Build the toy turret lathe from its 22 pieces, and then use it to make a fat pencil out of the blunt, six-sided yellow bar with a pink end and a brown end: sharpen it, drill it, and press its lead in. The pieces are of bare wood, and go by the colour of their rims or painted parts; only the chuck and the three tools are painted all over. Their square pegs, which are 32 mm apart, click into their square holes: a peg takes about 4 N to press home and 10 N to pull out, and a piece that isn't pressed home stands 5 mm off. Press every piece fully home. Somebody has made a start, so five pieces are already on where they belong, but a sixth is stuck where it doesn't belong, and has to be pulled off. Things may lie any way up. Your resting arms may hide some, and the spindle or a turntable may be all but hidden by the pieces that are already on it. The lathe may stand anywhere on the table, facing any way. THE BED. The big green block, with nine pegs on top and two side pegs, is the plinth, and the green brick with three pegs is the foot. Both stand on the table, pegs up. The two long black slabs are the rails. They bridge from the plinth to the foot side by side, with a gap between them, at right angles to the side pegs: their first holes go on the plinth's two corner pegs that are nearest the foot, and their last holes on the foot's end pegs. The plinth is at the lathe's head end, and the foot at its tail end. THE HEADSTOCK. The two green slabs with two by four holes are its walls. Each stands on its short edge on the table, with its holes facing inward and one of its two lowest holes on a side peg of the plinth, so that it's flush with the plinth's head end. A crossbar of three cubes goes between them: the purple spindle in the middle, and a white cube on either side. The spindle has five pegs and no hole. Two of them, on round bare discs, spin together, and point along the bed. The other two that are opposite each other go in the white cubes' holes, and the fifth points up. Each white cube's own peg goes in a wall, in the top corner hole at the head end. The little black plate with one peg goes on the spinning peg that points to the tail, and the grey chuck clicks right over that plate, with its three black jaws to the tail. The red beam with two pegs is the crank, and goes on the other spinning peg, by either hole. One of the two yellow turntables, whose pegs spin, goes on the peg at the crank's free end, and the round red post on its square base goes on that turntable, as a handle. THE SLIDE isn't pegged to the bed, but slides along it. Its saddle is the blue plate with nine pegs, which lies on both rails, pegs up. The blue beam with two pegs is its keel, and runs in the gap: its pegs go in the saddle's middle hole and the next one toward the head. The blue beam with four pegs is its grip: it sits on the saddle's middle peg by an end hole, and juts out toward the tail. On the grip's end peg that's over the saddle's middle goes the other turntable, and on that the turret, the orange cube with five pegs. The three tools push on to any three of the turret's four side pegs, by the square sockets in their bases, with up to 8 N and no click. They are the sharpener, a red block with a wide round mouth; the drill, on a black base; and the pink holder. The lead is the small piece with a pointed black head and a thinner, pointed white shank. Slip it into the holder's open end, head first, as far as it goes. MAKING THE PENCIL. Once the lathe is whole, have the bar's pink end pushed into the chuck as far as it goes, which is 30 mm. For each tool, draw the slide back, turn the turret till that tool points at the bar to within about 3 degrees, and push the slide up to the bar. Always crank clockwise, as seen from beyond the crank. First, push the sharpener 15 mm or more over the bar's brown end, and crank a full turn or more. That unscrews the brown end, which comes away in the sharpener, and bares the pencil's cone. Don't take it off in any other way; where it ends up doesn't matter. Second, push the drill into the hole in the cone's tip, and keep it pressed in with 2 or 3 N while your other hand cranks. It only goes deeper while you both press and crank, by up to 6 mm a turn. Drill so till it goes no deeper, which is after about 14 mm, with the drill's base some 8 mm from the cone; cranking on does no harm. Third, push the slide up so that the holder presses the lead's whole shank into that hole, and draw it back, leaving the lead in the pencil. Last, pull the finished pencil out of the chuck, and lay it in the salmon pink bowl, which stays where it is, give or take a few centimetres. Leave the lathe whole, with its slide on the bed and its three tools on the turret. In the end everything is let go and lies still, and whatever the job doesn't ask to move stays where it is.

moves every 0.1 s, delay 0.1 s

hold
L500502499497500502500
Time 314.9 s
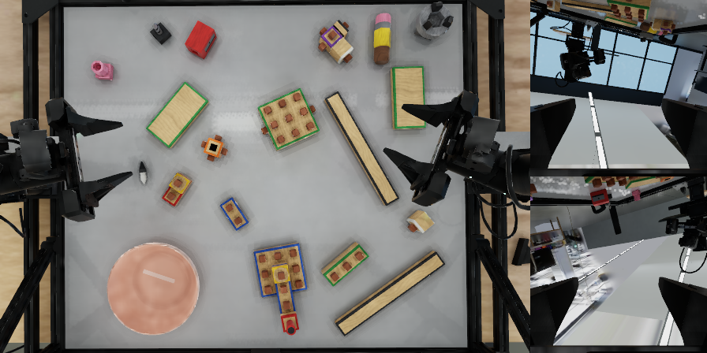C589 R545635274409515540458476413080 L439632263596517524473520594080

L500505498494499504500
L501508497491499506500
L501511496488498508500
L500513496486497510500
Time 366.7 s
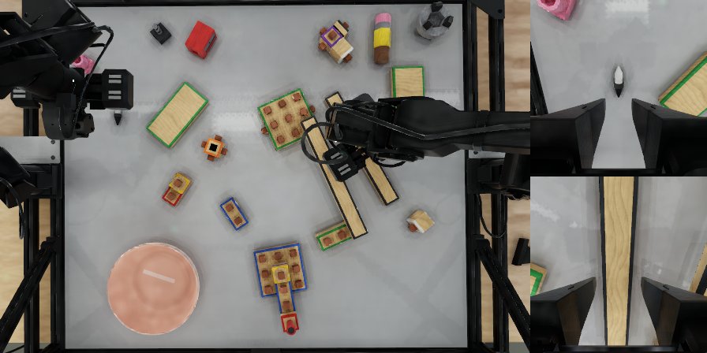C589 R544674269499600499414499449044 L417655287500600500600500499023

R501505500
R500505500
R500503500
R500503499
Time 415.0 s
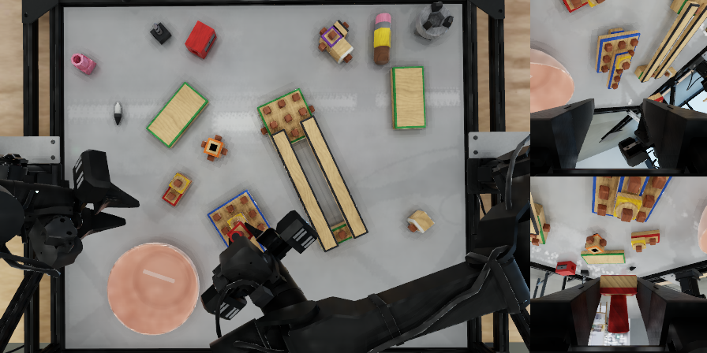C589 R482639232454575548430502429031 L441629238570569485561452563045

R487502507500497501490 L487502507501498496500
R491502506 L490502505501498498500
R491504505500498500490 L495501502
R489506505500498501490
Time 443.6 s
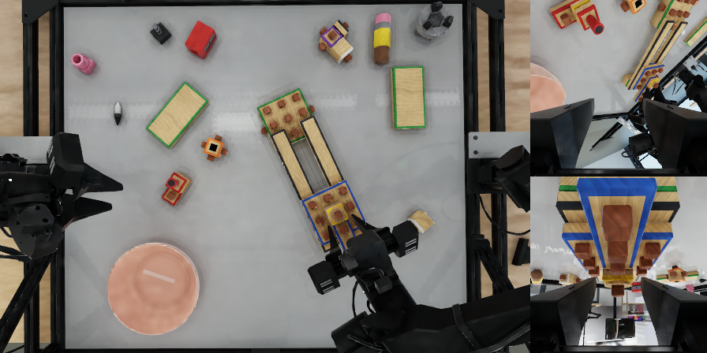C589 R529655234467570564410498456044 L439625245570571494558448563045

R499492496 L502489510503498502500
R499492496498500499500 L501489510503498503500
R499492496 L501488510503498503500
R499493497 L501490508503498502500
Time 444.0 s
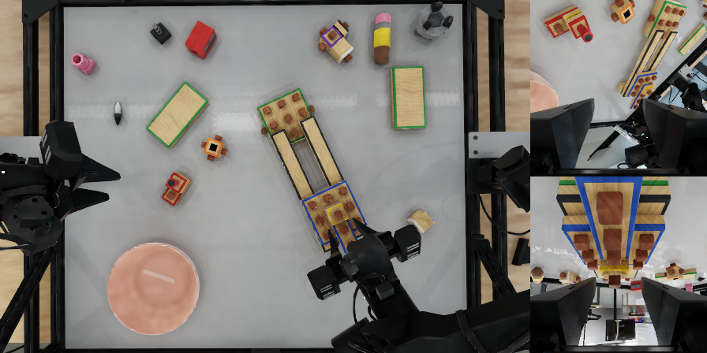C589 R528652232468571562410498456044 L439620248568574499558447562045

R495484497498500500492 L502480519506496505500
R490474496495500499492 L502469531509494509500
R486467499493499499486 L500463538510493512500
R485466504493499499491 L498463538509493512500
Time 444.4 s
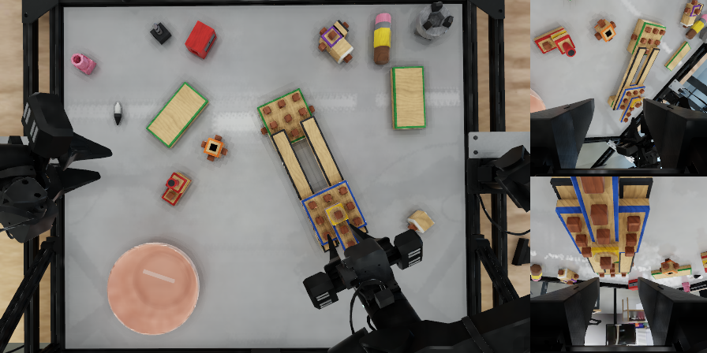C589 R525644231469575558410497456034 L440609259559580512559447561045

R486465506493499500494 L495465540508493513500
R487464508493499500500 L492467541508493514500
R493478505496499500500 L494481524504496509500
R498493502 L498495507501499503500
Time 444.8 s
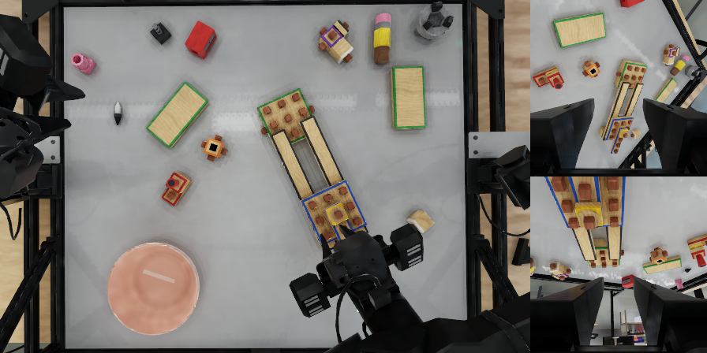C589 R520631234469580552411495455028 L438597273543587524562452561045

hold
hold
hold
hold
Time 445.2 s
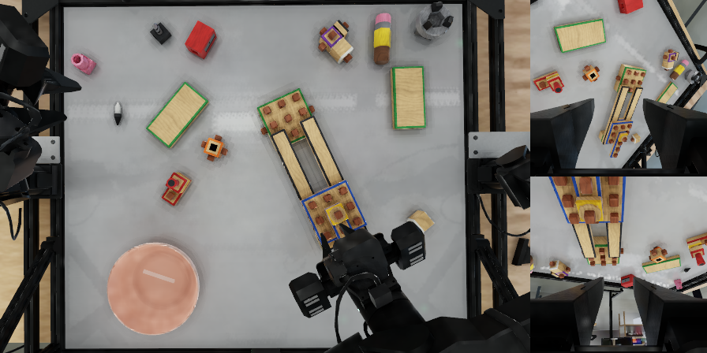C589 R520632233469580551411495455028 L438598273543587524563452562045

R499501499
R495505500500499499500
R491509501499497499500
R486514502498496498500
R482519502497494498500
R479522504497492498500
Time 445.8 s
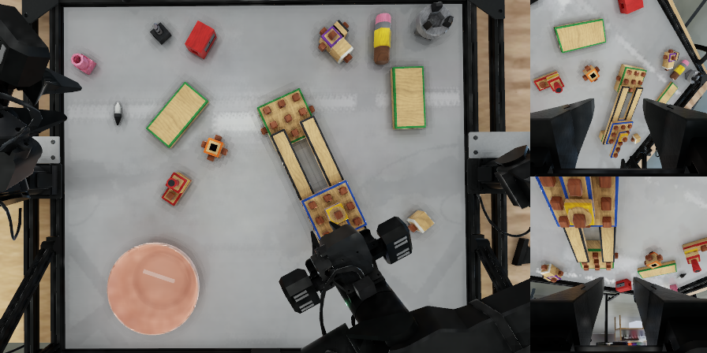C589 R514638234468582547414495449028 L438598273543587524563452562045

R476525507497491498500
R473526508497489498500
R471526510497488499500
R470527513498487501500
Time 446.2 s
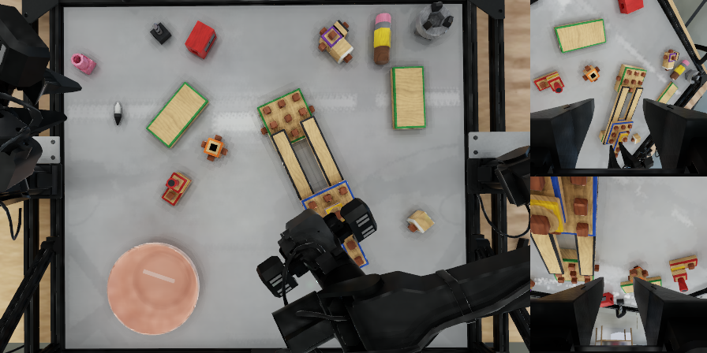C589 R504648237464585539421495439028 L438598273543587524563452562045

R469526516499487502500
R469525518500486502500
R470523521501485503500
R472522523503485504500
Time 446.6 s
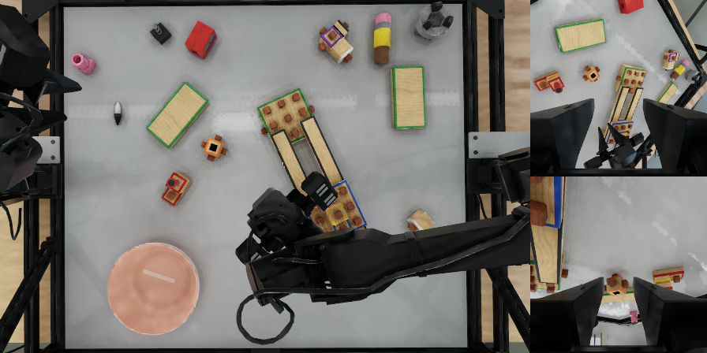C589 R492658244455584530435492425028 L438598273543587524563452562045

R474519525504486505500
R477517526505486505500
R480514526506486505500
R483512525507487505500
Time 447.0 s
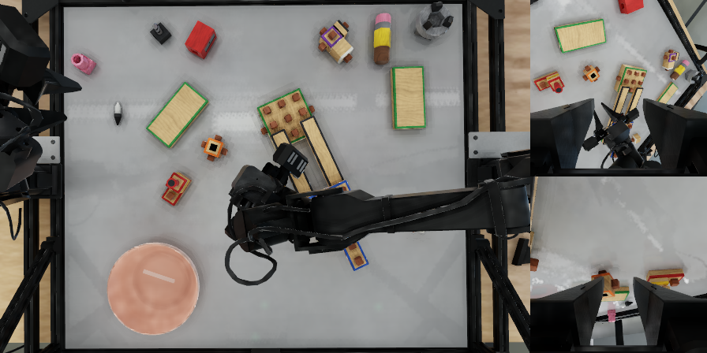C589 R482666254444580524452492413028 L438598273543587524563452562045

R486508524507489506500
R489506522507491505500
R491505519506492504500
R493504515505493504500
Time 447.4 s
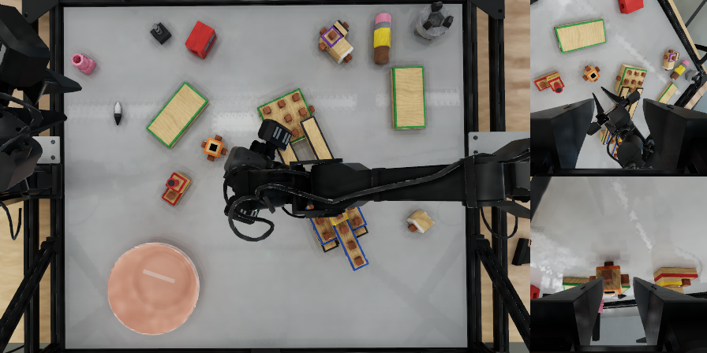C589 R477669263436573522464497407028 L438598273543587524563452562045

R496503511504495503500
R498501506503497502500
R499500503
hold
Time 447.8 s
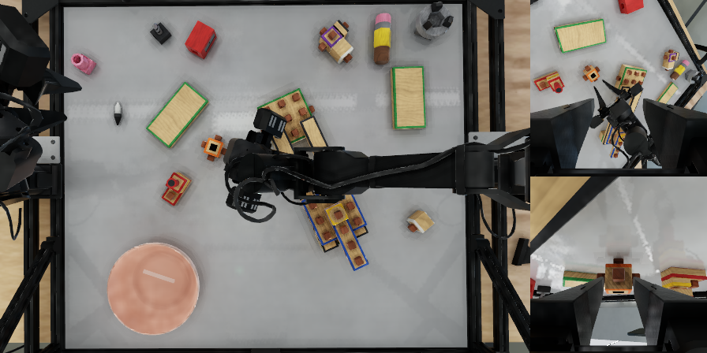C589 R476670265432570521469499405028 L438598273543587524563452562045

hold
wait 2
L500504505500499501500
L503518517502497505500
L504538534503494510500
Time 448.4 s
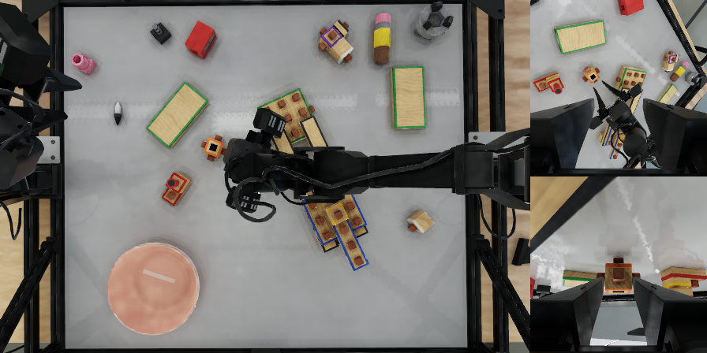C589 R476670265432570521469499405028 L438600275541588525562453563045

L499557549503492516500
L487571559501491519500
L472581560499490522500
L457585553497490522500
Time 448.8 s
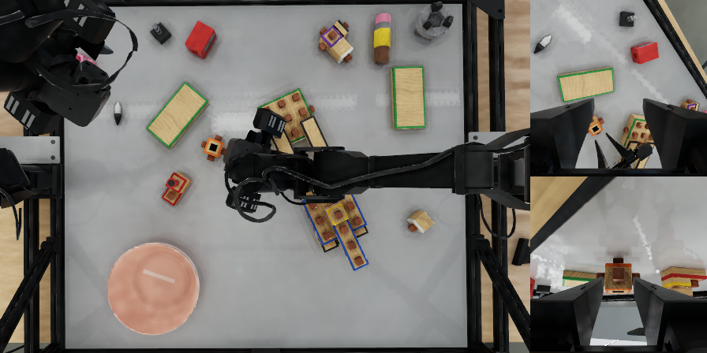C589 R476670265432570521469499405028 L434628297514595529564469570045

L444583541494491521500
L439577526492492519500
L442564512491494515500
L453547502493495511500
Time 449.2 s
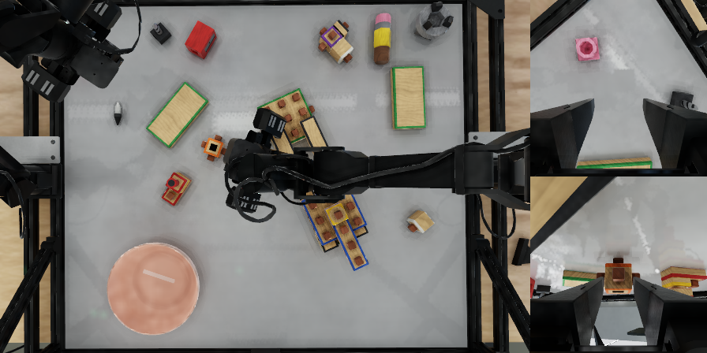C589 R476670265432570521469499405028 L411658309485597519560493580045

L470528499495496507500
L488511499498499503500
L497502500
hold
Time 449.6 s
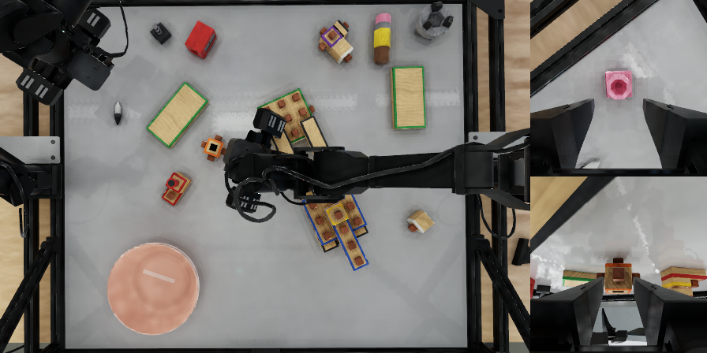C589 R476670265432570521469499405028 L403665308479597514558501581045

hold
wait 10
R498503500 L500504501
R495506502500499499500 L499508501500499500500
R496504502 L498506500
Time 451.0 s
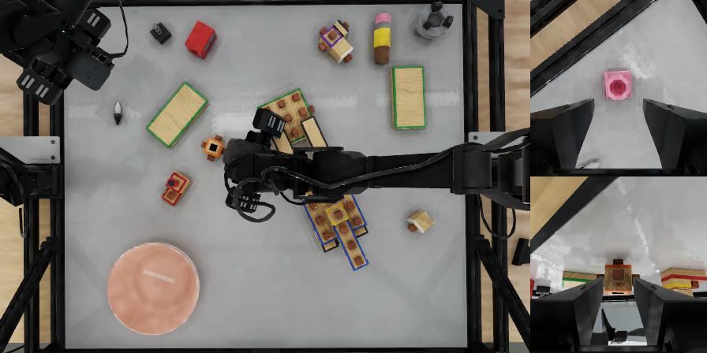C589 R475671265432571521469499405028 L403667309480597514558500581045

R498502502 L498506500
R498501501 L498508501
R497502501 L497509501
R497501501 L498508501
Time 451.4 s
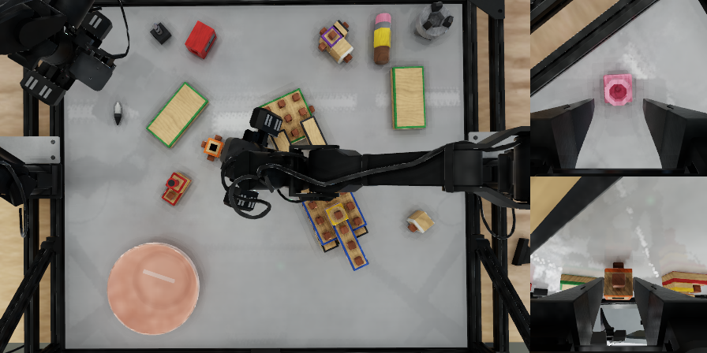C589 R474672266433571521470500405028 L402669309480597514557500582045

R498501500 L498507500
R498501501 L499506500
R499501501 L499505500
R498500501 L498505500
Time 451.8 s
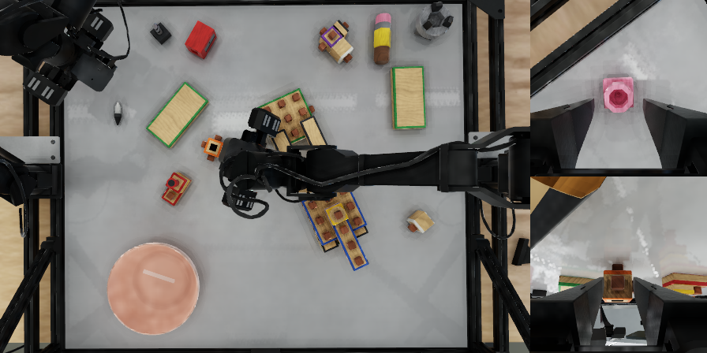C589 R474673266433571521470499405028 L402671309480597514557500582045

L498505500
R499501501 L499505500
R499501501 L499505500
R498501500 L498506500
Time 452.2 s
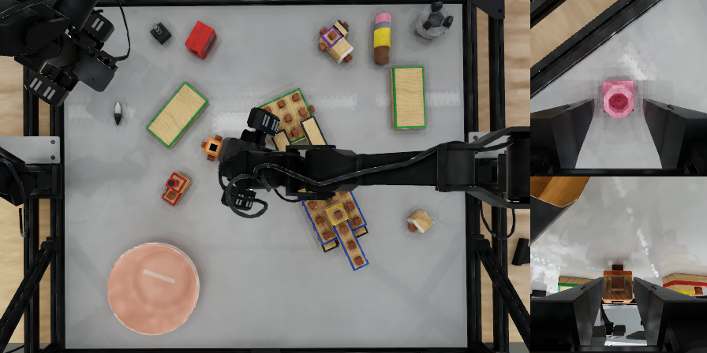C589 R473673266433571521470499405028 L401673309480597514557500582045

R498501500 L498506500
R499501501 L498505500
R499501501 L499505500
R498501501 L499505500
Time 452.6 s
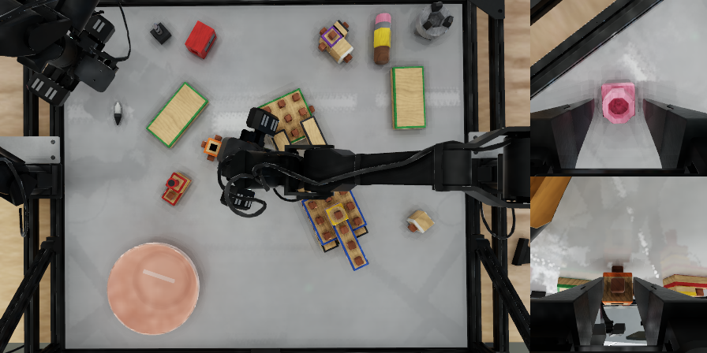C589 R473674266433571521470499405028 L401675310479597514557500582045

R498501500 L499505500
L499504500
L499502500
hold
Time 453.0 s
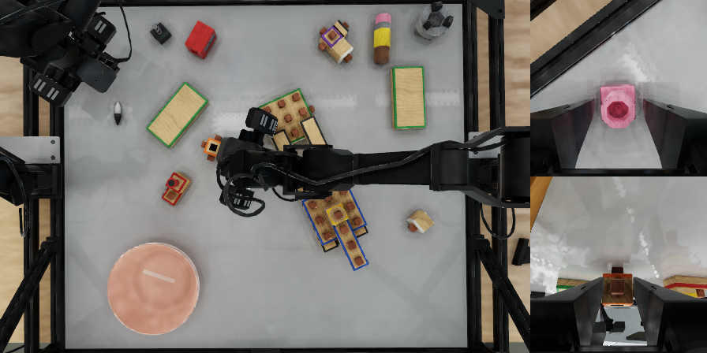C589 R472674266433571521470499405028 L401676310479597514557500582045

R500500500500500500471 L500501500500500500460
R500500500500500500471 L499501499500500500460
R500500500500500500484 L500500499500500500468
R500500500500500500487 L500500499500500500471
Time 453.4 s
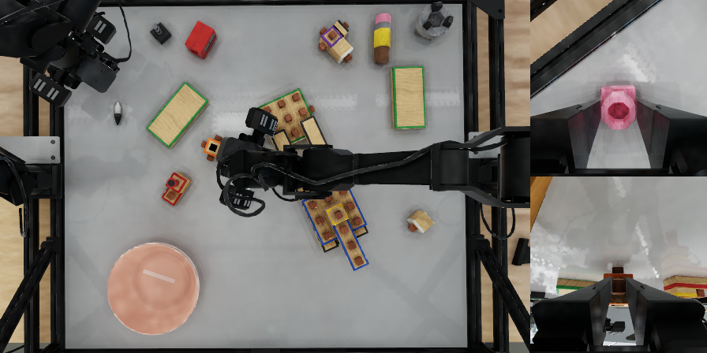C589 R472674266433571521470499405013 L401676310480597514558500582030

R500500500500500500487 L500501500500500500471
R500500500500500500487 L500501500500500500471
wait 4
R500492501 L502489498
R500484501 L505477496
R500485501 L506477495500501499490
R500491500501499500490 L505484494500502498490
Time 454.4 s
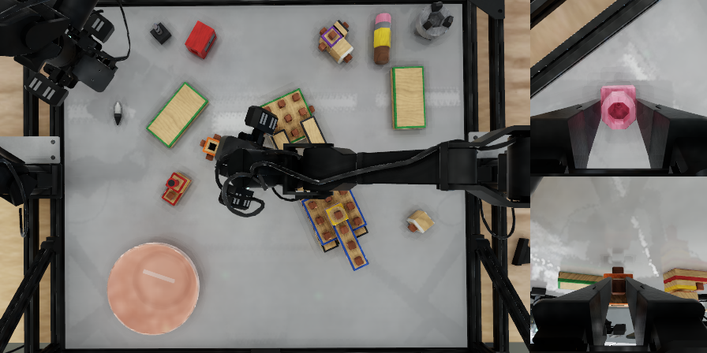C589 R472670267433571521470499405013 L402670308479597514558501582030

R500495499501498500490 L505488494501502497490
R500494499501497500490 L505487493500502497490
R499494499 L504488493500502497490
R499495499500497500490 L505488493500503497490
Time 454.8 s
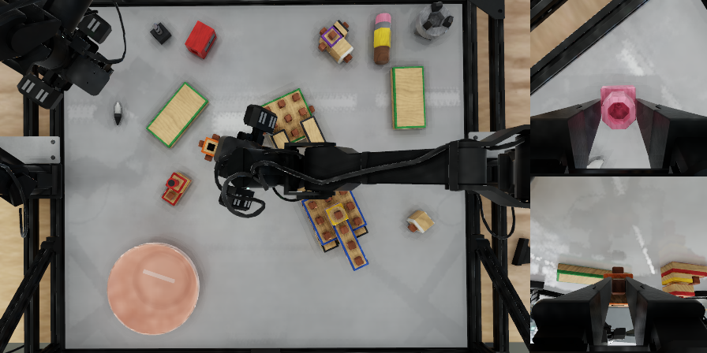C589 R472668266432571519474501404013 L404665305484598515561498580030

R499494499 L505488493500503497490
R500495500500499500490 L504491495
R500496499501498500490 L503492495500502497490
R499495499502497500490 L504491492500503496490
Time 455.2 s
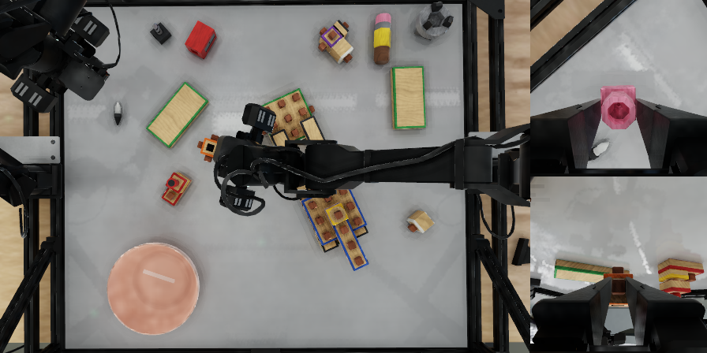C589 R472667266432571518476501403013 L405661304487598516563496578030

R499495498501496500490 L505489490500504496490
R499495498501496500490 L504489490500504496490
R500495498501496500490 L504489490500504496490
R500495499501496500490 L504490490500504496490
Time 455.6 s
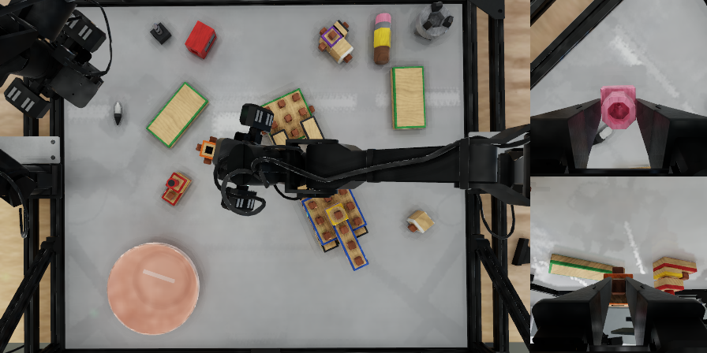C589 R472665265431571515481503402013 L407657300494599516566492574030

R499494499501496500490 L504490490500504497490
R500497499 L503493493500503498490
R500496498501497500490 L505493493500503496490
R500495498501496501490 L507492493500505495490
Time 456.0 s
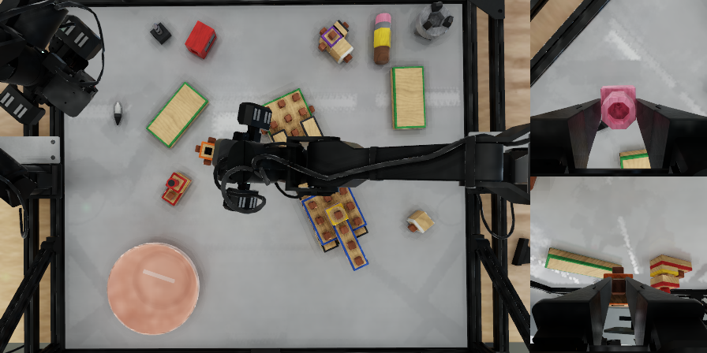C589 R472664265431571513485504401013 L408654296498599516569489571030

R499494498502495501490 L508491491500506494490
R500495498502494500490 L508491491500506495490
R500494498502495500490 L507491491500506495490
R499493497501494501490 L509491491500506494490
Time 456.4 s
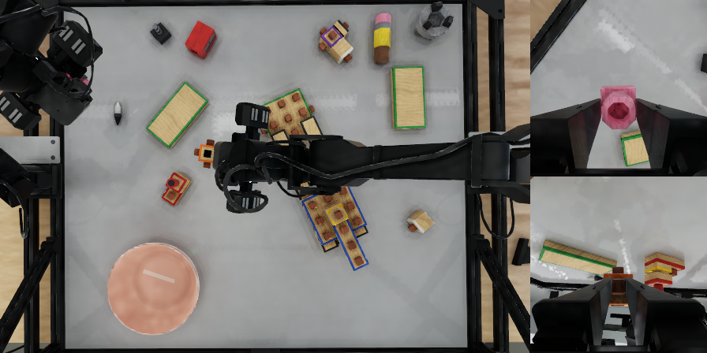C589 R472662263430571509493506400013 L411650293507599516574484565030

R499493497502494501490 L510491492499507493490
R499493497502494500490 L511491492499507494490
R500493497502494500490 L510491492500507494490
R500495498501496500490 L507493494500505495490
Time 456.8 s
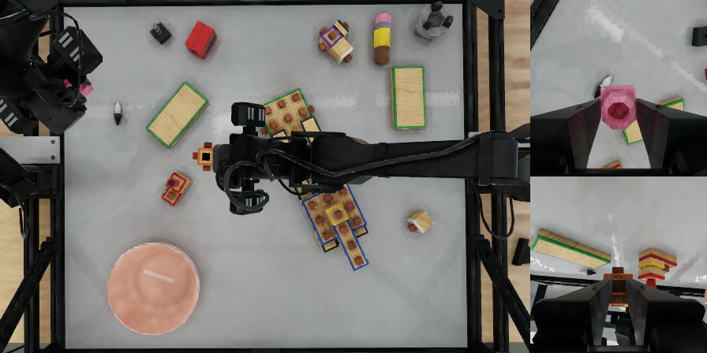C589 R471659262429570504502509400013 L415646289518597514579478557030

R500495498502495501490 L508493495500505495490
R500494498502495501490 L510492494500506495490
R500493497502494501490 L511491492500507494490
R500493497502494501490 L511491492500507493490
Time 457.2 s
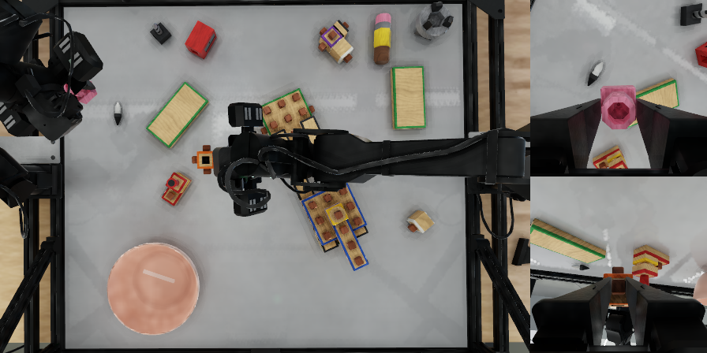C589 R471657261428569501510511401013 L419643286526596512582472551030

R500495499502496501490 L508494495500505495490
R500495498502495501490 L508493496500506496490
R501494498502494501490 L509492495500507495490
R500493497502494501490 L511491493500508494490
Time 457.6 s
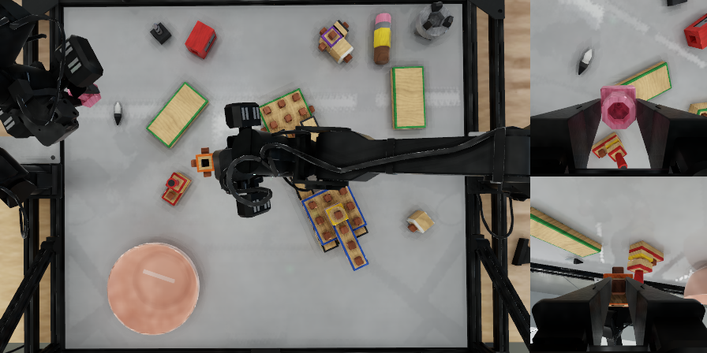C589 R471656260427569497516513402013 L422641285532594509584467544030

R501494498502494501490 L511491493500507493490
R500495499501496501490 L508493496500504495490
R500495498502496501490 L507493496500505496490
R501494498503495501490 L509491494501507495490
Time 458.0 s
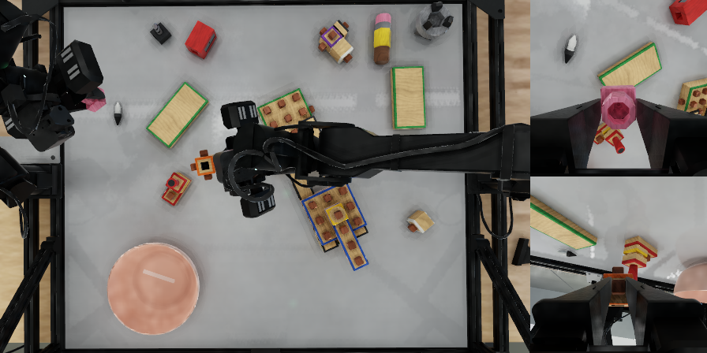C589 R472654259427568494522515404013 L425638283539592507584462538030

R501492497503494502490 L511490493501508493490
R501493497502494502490 L511490493500507493490
R500495498501496501490 L508493496500505496490
R500495498502496501490 L507493495501505496490
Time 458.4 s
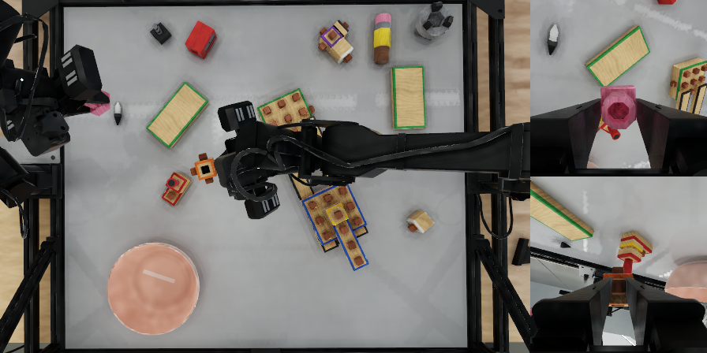C589 R472652258426567490529519406013 L428635280546589503584455529030

R501494498502495501490 L508492494501506495490
R501494498503494502490 L510490493501508493490
R501493497503494502490 L510490493501508493490
R501495498502496501490 L507493495500505496490
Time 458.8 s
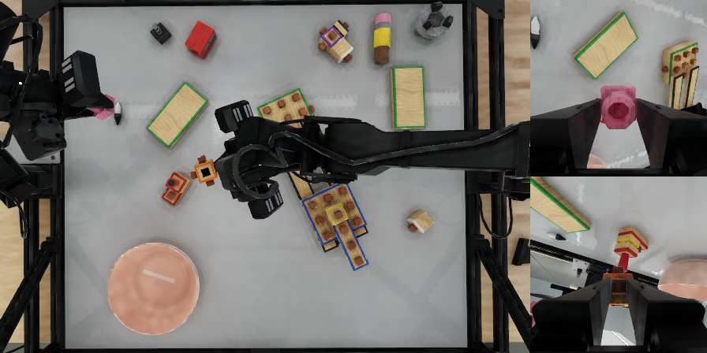C589 R472649257426565487536522409013 L432632277553585499583448521030

R501495498501496501490 L507493495500505496490
R501493498502495502490 L509492494501506495490
R501493498503494502490 L510490492501507493490
R501493497503494502490 L510489493501507493490
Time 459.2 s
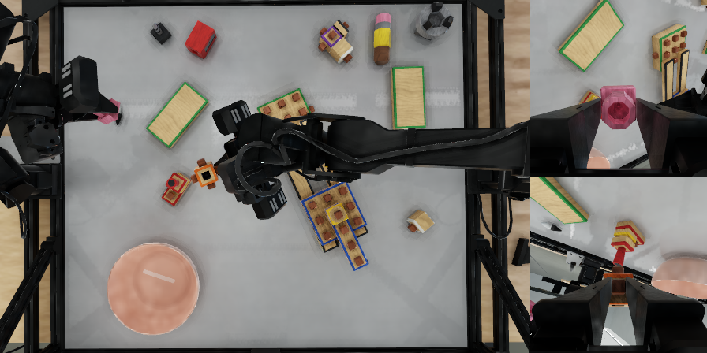C589 R472647256425564483541526413013 L435629275558581495581443514030

R501495498501496502490 L507493495501505496490
R501494498502496502490 L507493495501505496490
R501494498503495502490 L509492493501506495490
R501493498503494503490 L510491492501508493490
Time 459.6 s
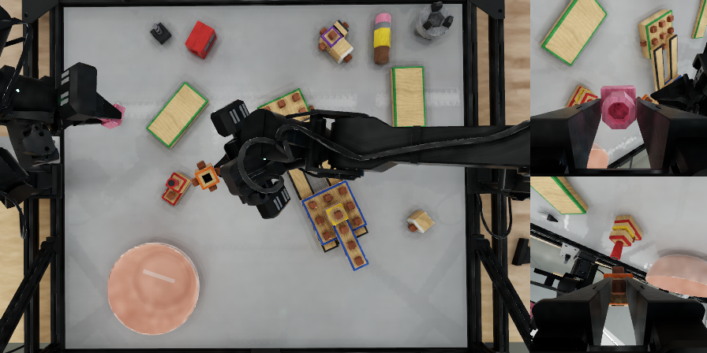C589 R473645255425563480546529416013 L438626273563577492578438507030

R501492497502494503490 L510490492501508493490
R501495499502497501490 L507493495501505496490
R501495499502497501490 L508494495501505496490
R501493498502495503490 L509494494501506495490
